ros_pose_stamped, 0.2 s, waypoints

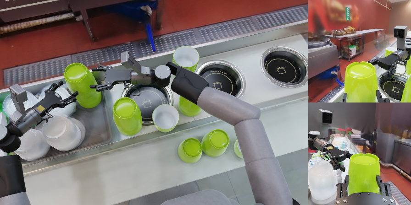R 609 159 295, 27 96 -2, 96 -27 0, 66. L 598 266 286, 58 -78 -23, -80 -60 0, 70. Camera 121 76 1047, 39 -12 -91, -30 -96 0
right_pose: {position: {x: 0.6093, y: 0.1587, z: 0.2947}, orientation: {x: -0.571, y: -0.430, z: -0.556, w: 0.423}}
right_gripper: {position: 0.0659}
left_pose: {position: {x: 0.5976, y: 0.2660, z: 0.2861}, orientation: {x: 0.700, y: -0.350, z: 0.556, w: 0.281}}
left_gripper: {position: 0.0704}

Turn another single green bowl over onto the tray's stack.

right_pose: {position: {x: 0.6065, y: 0.1238, z: 0.3188}, orientation: {x: -0.598, y: -0.451, z: -0.524, w: 0.406}}
right_gripper: {position: 0.0405}
left_pose: {position: {x: 0.5783, y: 0.2936, z: 0.3098}, orientation: {x: 0.702, y: -0.346, z: 0.555, w: 0.281}}
